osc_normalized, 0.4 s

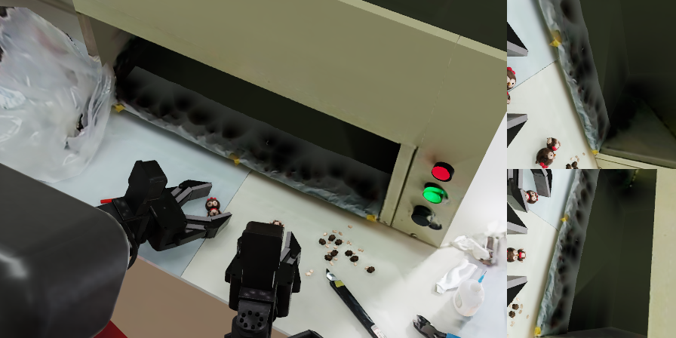R 408 -20 109, 85 30 -43, 33 -94 0, 42. L 466 109 20, 80 -48 -37, -52 -86 0, 57. Camera 6 -209 956, 49 26 -83, 47 -88 0

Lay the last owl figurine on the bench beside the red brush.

[0.000, 0.000, 0.000, 0.000, 0.000, 0.000, 0.20, -0.180, 0.110, 0.359, 0.004, -0.001, 0.000, -0.08]
